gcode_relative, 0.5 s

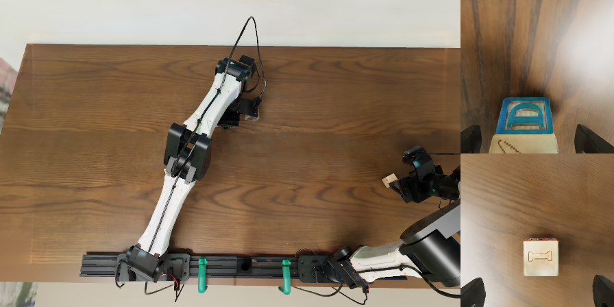R 241 -457 74, 35 19 -92, 44 -90 -1, 70. L 454 61 28, -2 15 -99, -100 -3 2, 61. Camera 27 37 896, 33 1 -94, 1 -100 0

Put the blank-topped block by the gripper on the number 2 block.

T1 G91 G1 X7.7 Y2.6 Z-21.5 A0.0 B0.0 C-0.4 S69.9
T2 G91 G1 X1.8 Y4.7 Z32.4 A-2.8 B-1.5 C0.5 S69.7
